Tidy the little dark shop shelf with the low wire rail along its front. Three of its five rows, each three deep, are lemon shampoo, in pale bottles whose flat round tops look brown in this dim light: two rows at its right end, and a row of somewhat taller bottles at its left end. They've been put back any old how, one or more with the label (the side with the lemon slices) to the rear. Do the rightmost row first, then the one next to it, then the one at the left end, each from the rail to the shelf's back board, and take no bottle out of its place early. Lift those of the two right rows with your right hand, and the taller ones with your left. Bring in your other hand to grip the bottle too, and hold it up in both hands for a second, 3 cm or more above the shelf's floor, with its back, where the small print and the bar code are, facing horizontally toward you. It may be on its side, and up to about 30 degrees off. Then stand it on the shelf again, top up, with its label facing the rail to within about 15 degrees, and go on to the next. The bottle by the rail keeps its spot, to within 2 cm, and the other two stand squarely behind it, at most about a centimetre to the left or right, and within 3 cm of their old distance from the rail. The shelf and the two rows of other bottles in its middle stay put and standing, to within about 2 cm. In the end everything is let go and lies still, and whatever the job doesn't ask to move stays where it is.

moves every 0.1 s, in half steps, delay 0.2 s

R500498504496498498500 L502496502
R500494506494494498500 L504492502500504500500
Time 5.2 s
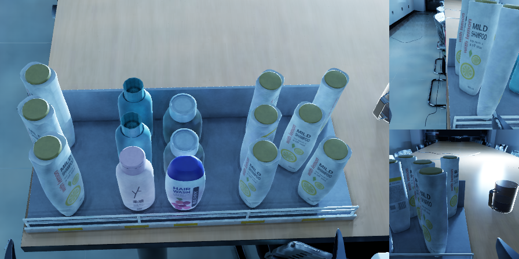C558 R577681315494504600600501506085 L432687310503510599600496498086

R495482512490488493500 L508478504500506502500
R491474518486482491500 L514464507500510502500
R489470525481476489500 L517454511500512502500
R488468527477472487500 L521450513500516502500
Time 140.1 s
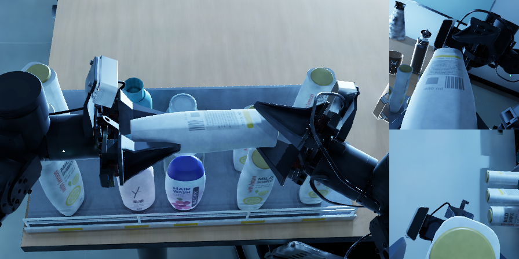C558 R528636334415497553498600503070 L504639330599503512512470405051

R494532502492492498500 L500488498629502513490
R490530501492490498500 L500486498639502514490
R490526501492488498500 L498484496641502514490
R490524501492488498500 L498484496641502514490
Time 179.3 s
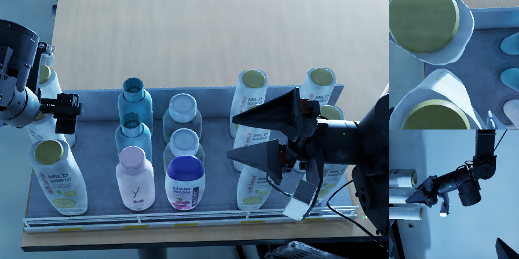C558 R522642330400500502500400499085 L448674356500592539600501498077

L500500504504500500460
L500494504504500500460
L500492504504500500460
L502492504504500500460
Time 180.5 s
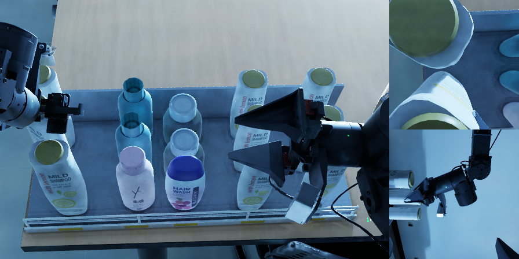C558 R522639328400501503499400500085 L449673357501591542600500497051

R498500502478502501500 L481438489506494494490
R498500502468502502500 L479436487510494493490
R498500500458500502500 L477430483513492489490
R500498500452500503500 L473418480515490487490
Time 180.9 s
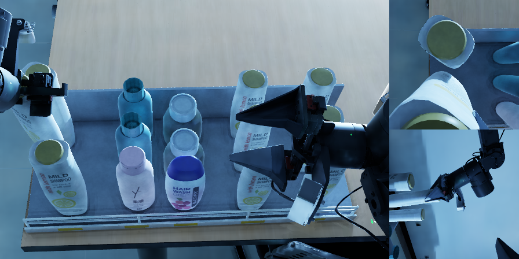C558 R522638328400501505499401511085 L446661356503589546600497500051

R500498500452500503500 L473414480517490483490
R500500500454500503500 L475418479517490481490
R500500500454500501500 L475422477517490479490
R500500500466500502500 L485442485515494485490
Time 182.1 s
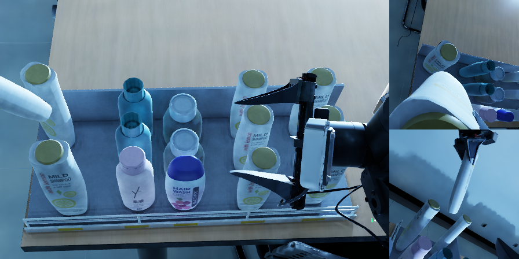C558 R522638328400501504503444583085 L435629344525572565591459511051

R500500500426500504500 L557478489509514448490
R500500500426500504500 L561480489507518450490
R500500500426500504500 L563482488507520448490
R500500498426500504500 L565486486507522448490
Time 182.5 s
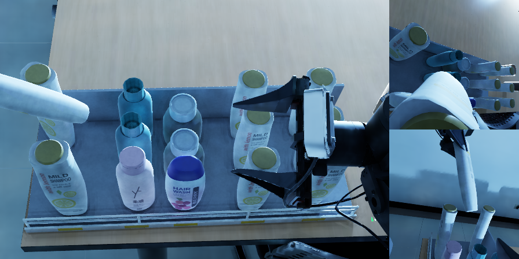C558 R522637328400501504504486599085 L442628340546563563576436508051

R500500498426500504500 L567488486507522448490
R500500500426500504500 L567490486505522448490
R498500500426500504500 L569492484505524448490
R498498500426500504500 L569492482503526448490
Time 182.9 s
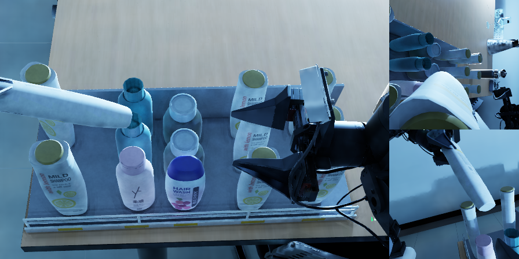C558 R522637328400500504504531595085 L452631337566548558556418505051

R500498500426500504500 L569492480505526450490
R500498500442500505500 L565490480505524452490
R500500500458500504500 L555486481504522458490
R500498500474500503500 L545482483506520464490
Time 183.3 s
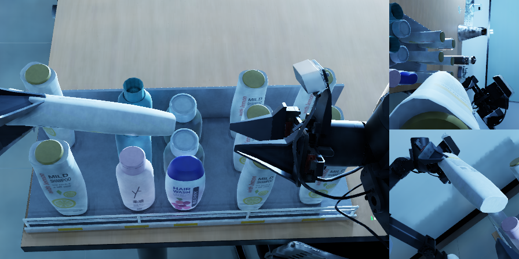C558 R522637328400500504503569572085 L463636335581529551532405503051

R500500500486500501500 L535482484506518472490
L529482486505516476490
L525482485505514480490
L521484487507512484490
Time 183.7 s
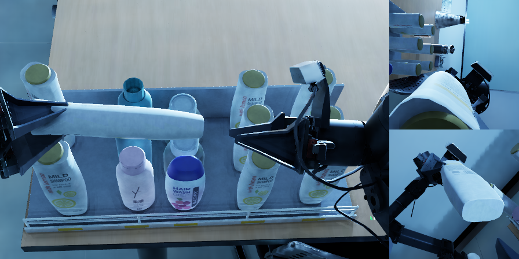C558 R522637328400499504502580559085 L470638334588514545514401503051

L517484487507510488490
L517486489505508488490
L517488489505508488490
L515488491505508490490
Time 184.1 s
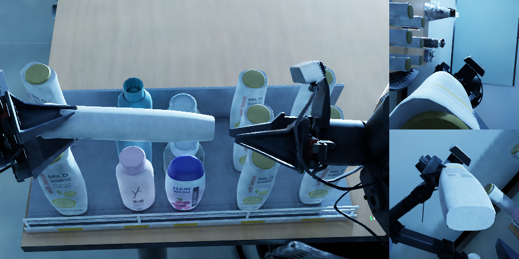C558 R522637328400499504502580560085 L473639333591506541506400503051

L508486492506506492490
L504486494506504496490
L502488496504504498490
L502488498
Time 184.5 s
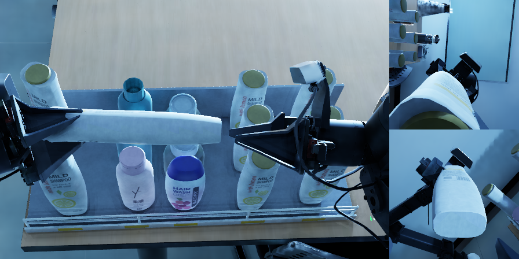C558 R522637328400499504502580560085 L475639332592502539501400502051

L502488496
L502488498
L502488498
L502492498
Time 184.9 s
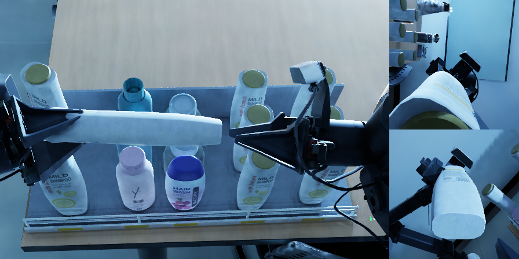C558 R522637328400499504502580560085 L475639332592502539501400503051

L500496500
hold
hold
hold
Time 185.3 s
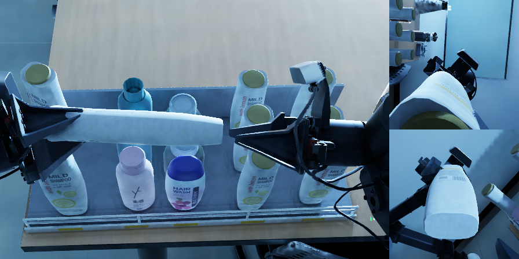C558 R522637328400499504502580560085 L475637332593501538501400501051

hold
R492500502
R484500503
R465500508498498500500
R453498511
R443498509498498500500
R439498509
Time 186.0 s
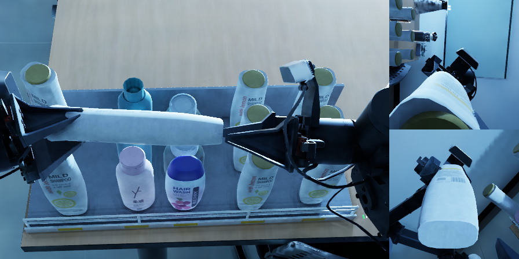C558 R518637329400499503501581559085 L475637332593501538501400501051

R442496507
R446496507
R462496506
R474498505
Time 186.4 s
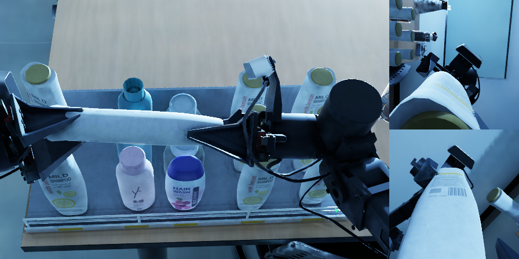C558 R507638330400500502501581558085 L475637332593501538501400501051

R488496503502502500460
R494496502502500500460
R498496502502500500460
R498498502500500500460
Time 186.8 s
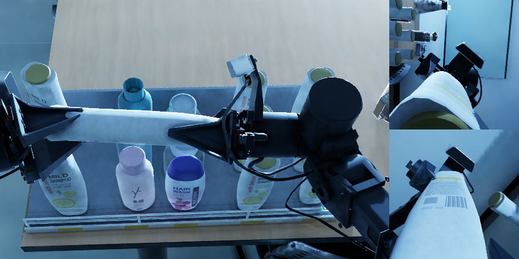C558 R502638330400500502501581558066 L475637332593501538501400501051

R498498502500500500460
R500498502500500500460
L500510498500500500535
L500522498500500500535
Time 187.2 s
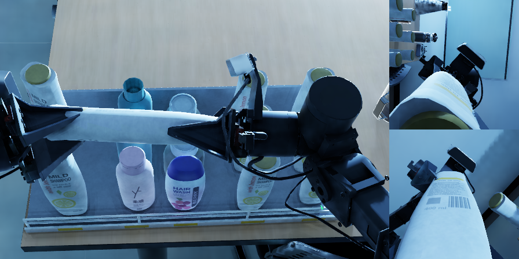C558 R502637330400500502501581559059 L475637332592501538501400501051

R500498500526502499490 L500528500500500500530
R500490498556502501490 L500536502494498500510
R500486496596500502490 L500530506492496502500
R500484494622498499490 L500524508492492502500
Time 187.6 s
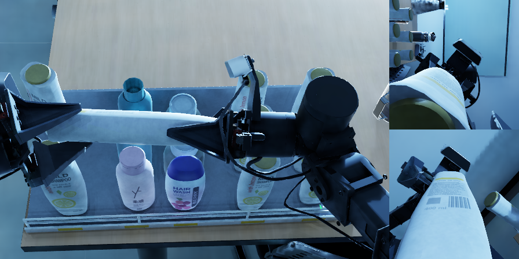C558 R502639331400501502502581559059 L475637331593499537500400497083

R502482494638498500490 L498522508492490502500
R502482492642498498490 L495522510492488502500
R502482492644498498490 L495522512492486502500
R502482492644498498490 L495522512492486502500
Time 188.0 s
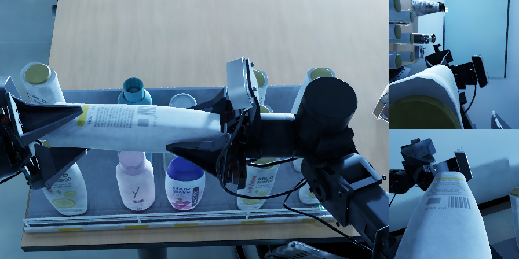C558 R502640331400502503503522597059 L475638331592499539500400497084

R500482492644498500490 L495522510492486502500
R500484492642498500490 L495522510492486502500
R500484492642498500490 L495522510490488501500
R502482492644500500490 L495520510490490501500
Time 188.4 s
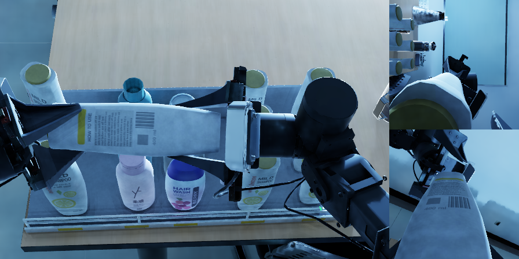C558 R502641331400502503501442582059 L475638332589498545500400496084

R502482492622500499490 L497518510490492501500
R502482492598500500490 L498514508490492501500
R502482494558498501490 L498516508490494501460
R502484494528498502490 L498518506492496502460
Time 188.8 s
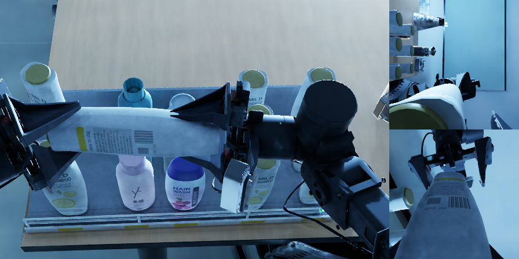C558 R502641331400502503498403525059 L475638333588498548500400497084

R502486494512498503490 L498518506494496502460
R502496496 L498512506496496500460
R502498496 L498512506496496500460
R502498496 L498512506496498502460
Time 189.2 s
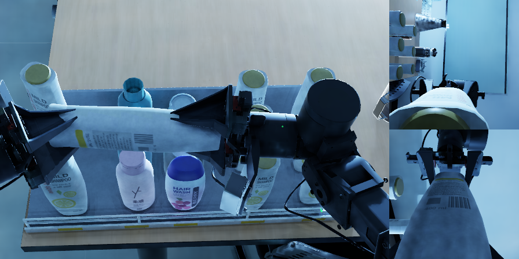C558 R502639331400501503499400500059 L475638333587500549500400499049

R500496496 L498510506496498502460
R500496496 L498504504
R500496498 L498498504
R500496498 L498494504
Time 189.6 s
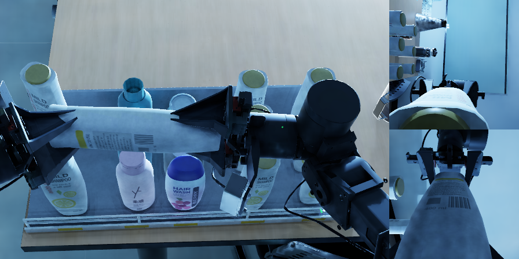C558 R502639331400501503499400501059 L475639333587500549500400500049

L498492504
L498496504
L498498504
L498500504
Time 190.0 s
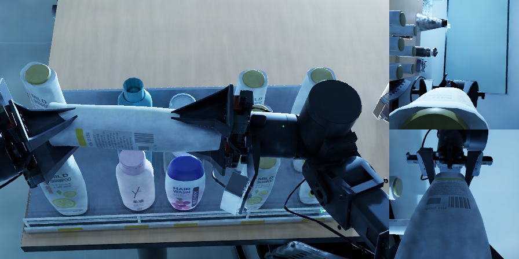C558 R502638331400501503499400501059 L475638333587501549501400500049

L498500504
L498500504
L498500504
L498500504
L498500504
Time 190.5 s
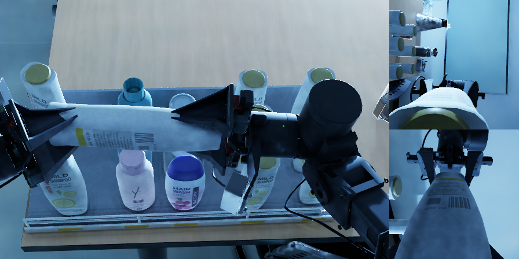C558 R502638331400501503499400501059 L475638333587501549501400500049

hold
hold
hold
R500498498 L498508502500498498536
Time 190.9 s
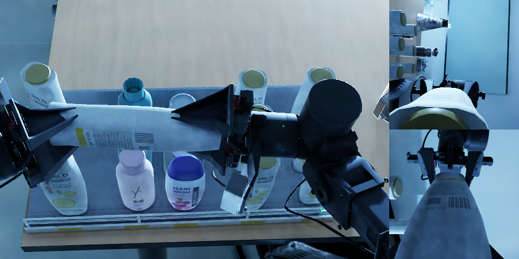C558 R502638331400501503499400501059 L475638333587501549501400500049

R500496498 L498516502500498498536
R500496498460500502490 L498522500502500500531
R499490510420506501490 L504526492502506502512
R501490514384508503490 L507520490504506502500
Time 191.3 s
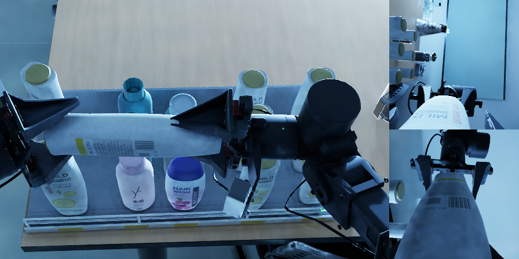C558 R502639329400502500498400498059 L474638334585500553500400502073

R501488512368508502490 L507514488504508502500
R501486512362508504490 L507510488504508502500
R501486514358508504490 L507508488504510504500
R501484514358508504490 L507510488504510504500
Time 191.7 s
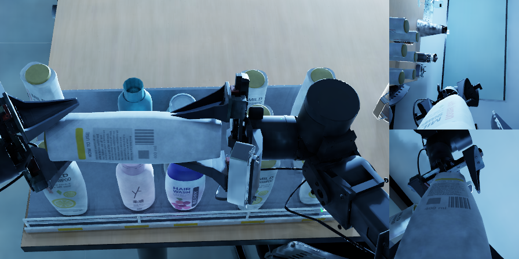C558 R502640328400502498497420560059 L473640335585500553499400501084

R501484514360508504490 L507510486504510504500
R499484514360508504490 L505508490504508502500
R499484514360508504490 L502506492504506502500
R501482514360510504490 L502502496504506502500
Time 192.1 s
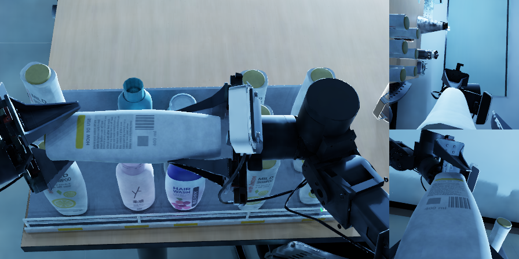C558 R502639328400502498498481598059 L474640334586500551500400500084

R501482514360510504490 L500500498
R501482514370508505490 L500494498
R501482514380508503490 L500484498
R501482514406508505490 L500486498
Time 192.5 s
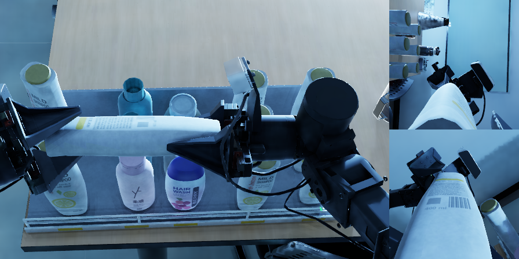C558 R502639328400501498499567574059 L474641333588501548501400499084

R501482512414508503490 L500486496
R501482512416508503490 L500484496
R501484514428508504490 L500484498
R501484514458508504490 L500490498
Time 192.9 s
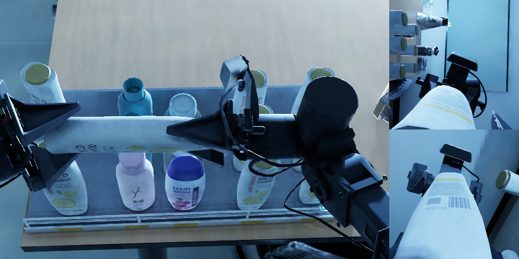C558 R502639329400501499501597524059 L474639333588501548501400499084

R501482512482508505490
R501482512494508504490
R501482512496508504490
R501484512498508504490
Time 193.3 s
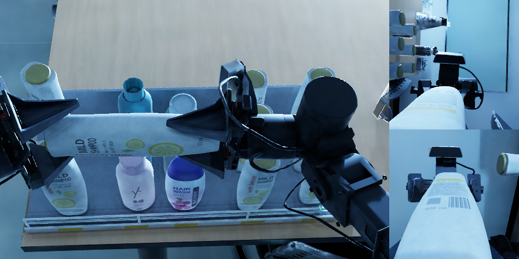C558 R502639329400501499501600501059 L474638333588501548501400499084

R501484512498508504490
R499484510500508504490
R500488506
R500492504
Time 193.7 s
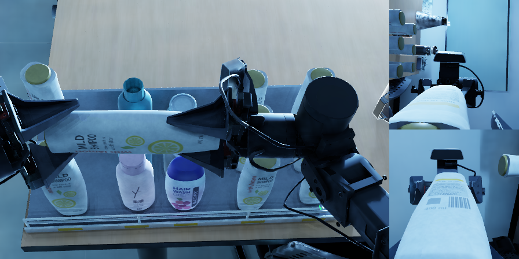C558 R502638330400500501500600499059 L474638333588501548501400499084

R502494500
R500494500
R500496500
hold
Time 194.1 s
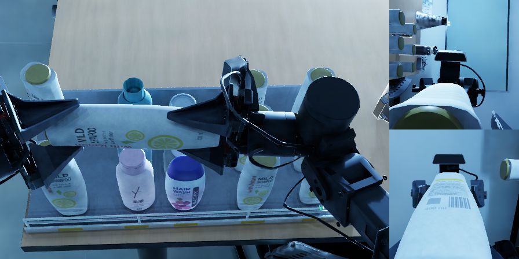C558 R502638331400499502499600499059 L474637333588501548501400499084

hold
hold
L500500500500502500460
L500500500500502500460
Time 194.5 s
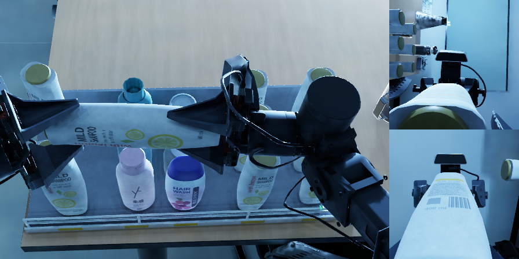C558 R502637331400499503499600499059 L474637333588501548501400499084

L500502500500500500460
L500502502500500500460
L500500502500500500460
L500502502500500500460
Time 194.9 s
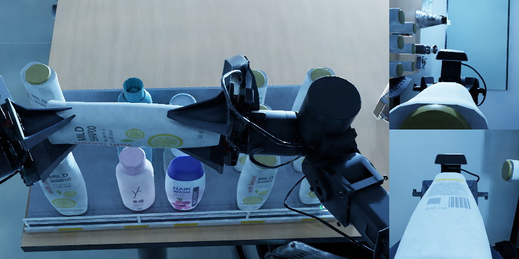C558 R502637331400499503499600500059 L474637333588501547501400499049

L500502502500500500460
R502508500498500500527 L500496500502500500490
R504514498498500500527 L500492498504500500490
R514522499498498498523 L500488498
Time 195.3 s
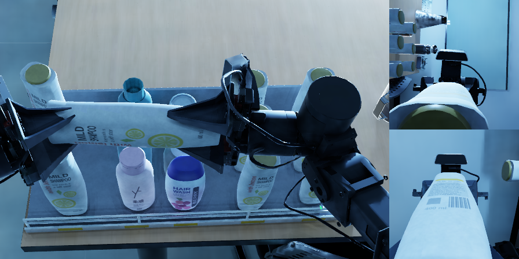C558 R502637331400499503499600500061 L474637333588501547501400499049

R526540501494498496506 L500478496508500498490
R546540501492498496500 L500478496508500498490
R560528497492498498500 L500478496508500498490
R566518494494498498500 L496476498508498502490
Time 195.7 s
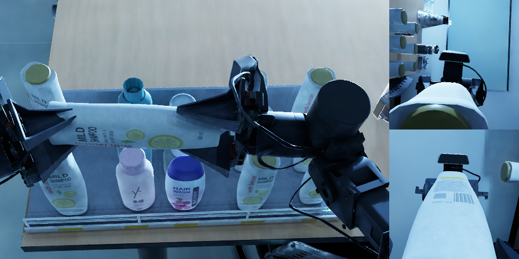C558 R506638331400498503498600502085 L474638333588502547502400500049

R566518494492498498500 L490474501510498507490
R552520495490496497500 L482472507509498517490
R538520496490496497500 L475470509509498525490
R518520497490498497500 L469474510508498533490
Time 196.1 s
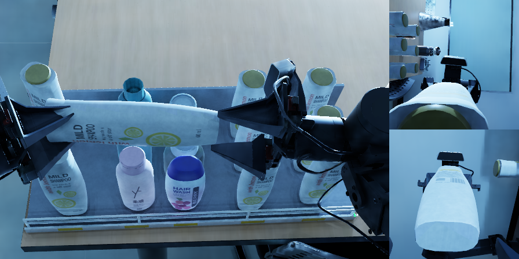C558 R518638331400498504498600504085 L473637334587504548505400498049

R506518498490498497500 L465476512506498538490
R500518500490498497500 L463478514506496540490
R500520500490498497500 L463478514506496542490
R500520502490498497500 L465478512506496542490
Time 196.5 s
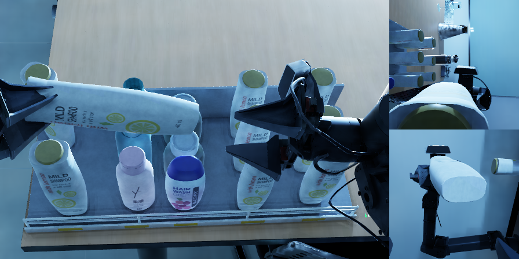C558 R522638330400498503498600504085 L466632338583521552526404496049

R500518502490498497500 L465478512508498541490
R500516502492500498500 L465480512508498541490
R500512502 L467480512506498538490
R500508502 L471482512506496538490
